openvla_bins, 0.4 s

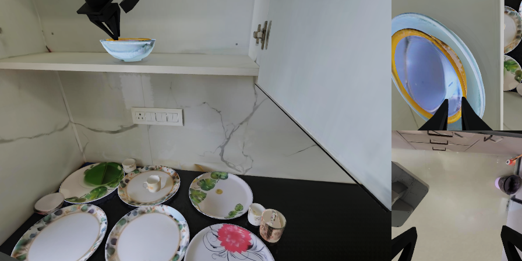R 403 221 69, 20 77 61, 98 -12 -17, 89. L -233 -278 560, 12 52 84, -27 84 -48, 14. Base. Head 45 28. Camera 715, 0 -89 -46

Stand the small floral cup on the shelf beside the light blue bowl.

128 128 128 128 128 128 253 139 135 73 110 143 113 153 128 128 128 128 128
